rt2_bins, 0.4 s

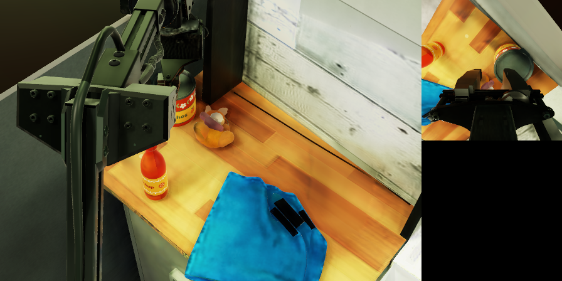R 360 232 93, -1 0 -100, 78 63 -1, 30. Camera -17 -142 621, 49 40 -77, 63 -77 0

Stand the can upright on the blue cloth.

0 130 130 127 129 128 124 108
